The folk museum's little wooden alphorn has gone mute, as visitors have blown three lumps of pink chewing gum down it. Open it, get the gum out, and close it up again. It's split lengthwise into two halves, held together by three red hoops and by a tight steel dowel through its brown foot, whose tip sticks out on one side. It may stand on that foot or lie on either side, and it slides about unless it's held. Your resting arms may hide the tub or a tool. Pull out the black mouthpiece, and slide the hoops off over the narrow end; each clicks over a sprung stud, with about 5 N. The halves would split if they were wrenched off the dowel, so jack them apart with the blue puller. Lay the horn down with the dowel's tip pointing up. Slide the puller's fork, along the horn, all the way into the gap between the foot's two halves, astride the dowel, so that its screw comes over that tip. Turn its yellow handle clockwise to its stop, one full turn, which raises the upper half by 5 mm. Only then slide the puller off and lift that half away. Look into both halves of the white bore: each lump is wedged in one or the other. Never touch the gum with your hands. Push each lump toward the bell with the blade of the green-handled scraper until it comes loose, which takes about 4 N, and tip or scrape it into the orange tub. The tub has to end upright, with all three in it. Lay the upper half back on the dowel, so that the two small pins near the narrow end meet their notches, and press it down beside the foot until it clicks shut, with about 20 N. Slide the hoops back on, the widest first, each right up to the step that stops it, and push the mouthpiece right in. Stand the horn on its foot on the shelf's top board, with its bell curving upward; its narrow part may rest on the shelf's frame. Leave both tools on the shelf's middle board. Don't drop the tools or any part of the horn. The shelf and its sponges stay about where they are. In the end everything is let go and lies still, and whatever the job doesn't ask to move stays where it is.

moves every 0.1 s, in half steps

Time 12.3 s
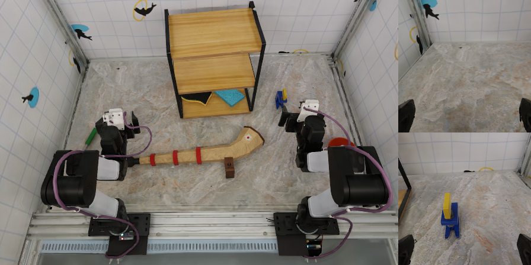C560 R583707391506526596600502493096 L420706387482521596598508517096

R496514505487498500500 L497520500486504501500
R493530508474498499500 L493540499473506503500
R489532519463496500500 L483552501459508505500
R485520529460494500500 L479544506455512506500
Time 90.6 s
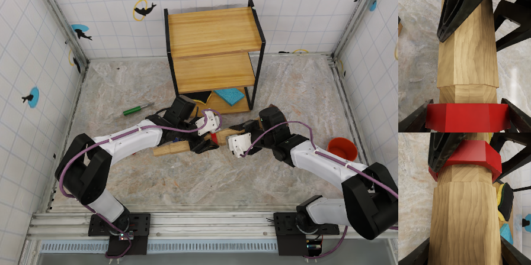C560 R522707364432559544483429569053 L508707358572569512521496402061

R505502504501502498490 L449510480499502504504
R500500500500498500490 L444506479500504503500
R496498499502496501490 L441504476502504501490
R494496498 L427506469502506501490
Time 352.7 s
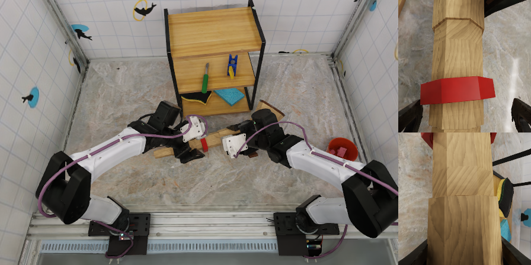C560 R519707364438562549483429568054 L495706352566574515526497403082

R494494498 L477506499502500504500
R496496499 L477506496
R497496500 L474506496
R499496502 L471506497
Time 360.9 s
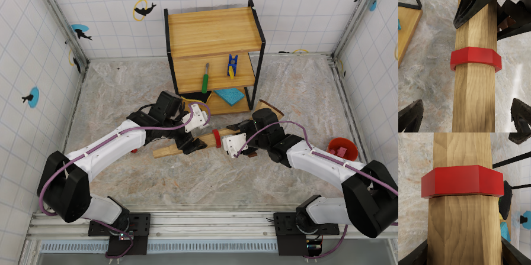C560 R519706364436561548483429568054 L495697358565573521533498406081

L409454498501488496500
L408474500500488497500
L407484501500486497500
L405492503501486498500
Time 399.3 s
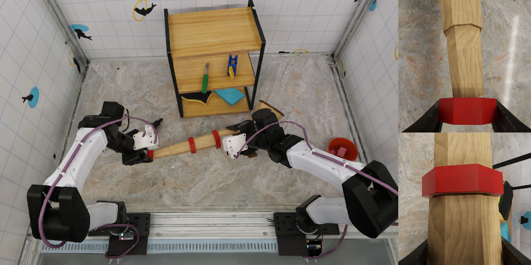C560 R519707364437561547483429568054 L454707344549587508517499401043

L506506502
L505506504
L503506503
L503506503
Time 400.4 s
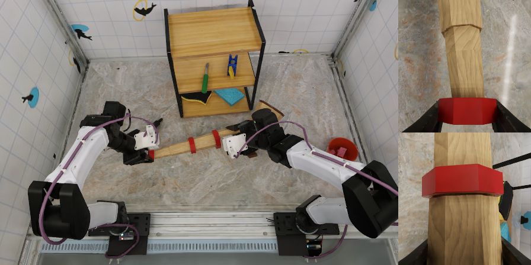C560 R519707364437561547483429568054 L454707344549587506516498401043

L503502500
L503504500497502500500
L501508498
L501508498494500500500
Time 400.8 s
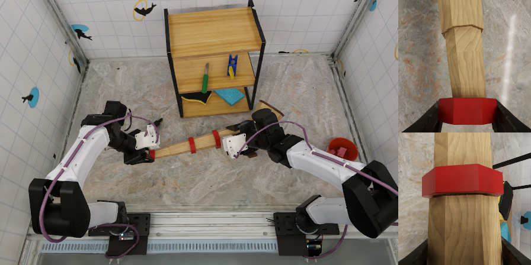C560 R519707364437561547483429568054 L455708344549587505516497401043

L501508496
L503506497494500500500
L501506496
L500506497
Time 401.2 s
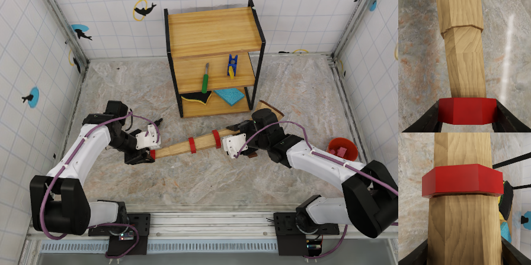C560 R519707364437561547483429568054 L455709344549587504515496401043

L498504496
L503502497498502496500
L508502499499504492500
L513500500500502487500
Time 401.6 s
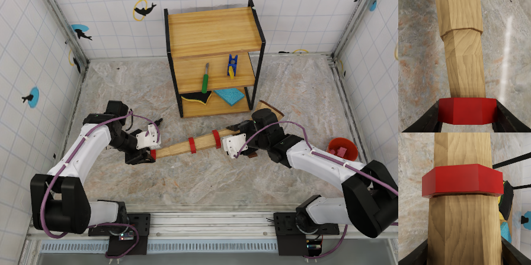C560 R519707364437561547483429568054 L456709344551586503515495401043

L516498503503502484500
L511500502503502487500
L514502502505500485500
L514504502504496483500
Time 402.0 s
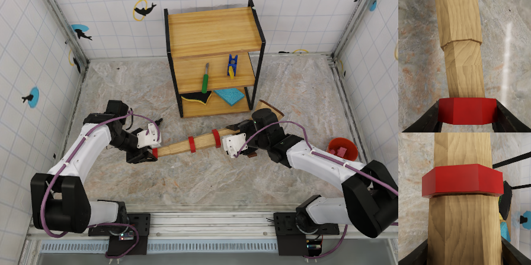C560 R519706364437561548483429568054 L457708345555583504514496401043

L514508496502496483500
L512508492500496484500
L508504491500496487500
L506502490501496490500
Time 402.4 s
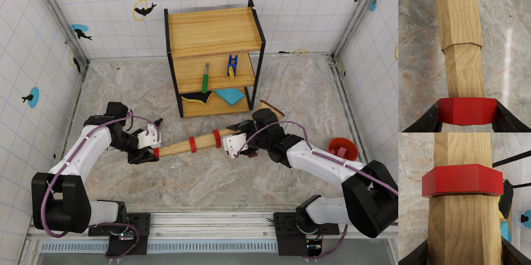C560 R519707364437561548483429568054 L459709346559581505515496401043

L506502490499496492500
L503502490499496492500
L503502490498496493500
L502500491
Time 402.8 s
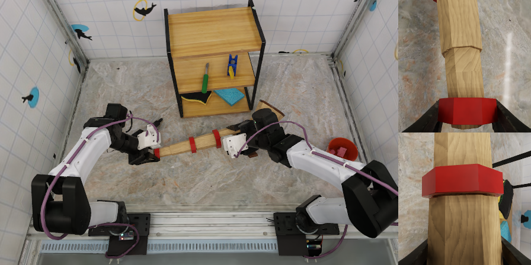C560 R519707364437561548483429568054 L459709345561579506515496401044

L500500494
L497502497
L497504497
L496504499
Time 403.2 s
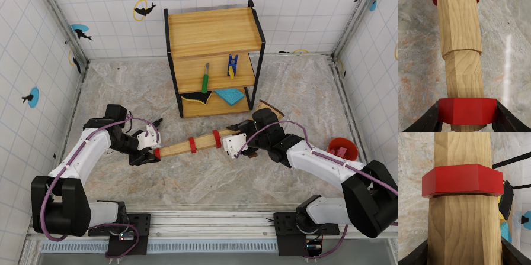C560 R519707364437561547483429568054 L460709345562578507516496401044

L497504497
L497502497
L497502497
L497502497
L497502497
L497502497
L502500504504496498500
L507498511505492494500
L511498515509488489500
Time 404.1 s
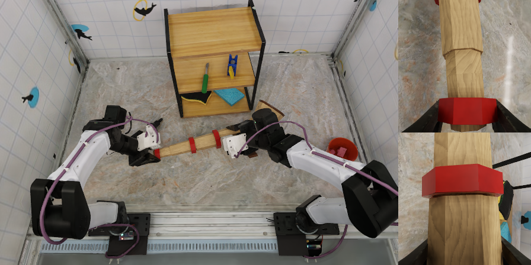C560 R519707364437561547483429568054 L460709345563577509519497402044

L517496517510486485500
L517496514510488485500
L515496510509492487500
L513494509506496490500
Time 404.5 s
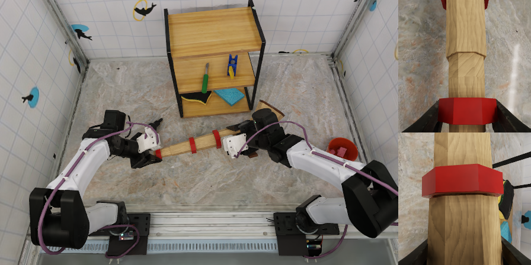C560 R519707364437562547482429568054 L461709345565574516525499403044

L512494508504498493500
L510494506502500494522
L510496506502502494522
L508494507504502495514
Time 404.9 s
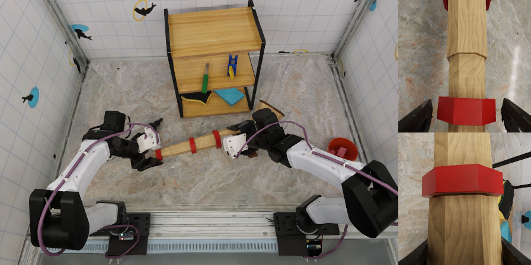C560 R519707364437562547482429568054 L461709345566574516526498403064

L509494508
L508496507
L505498504
L494498495498504499500
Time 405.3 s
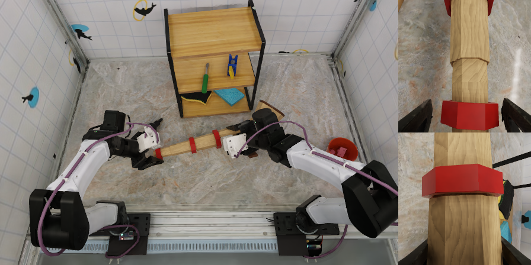C560 R519707364437561548483429568054 L462709346567572518526500403064

L482498484498506499500
L473498479497508500500
L467498480497508500500
L473498479497510500500
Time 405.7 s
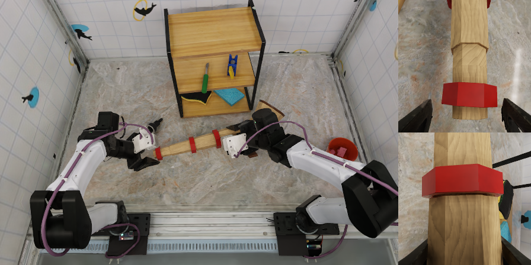C560 R519707364437561548483429568054 L458709346568571518526500403064

L479496482497510500500
L482494487497508500500
L482490493499504502500
L480488499
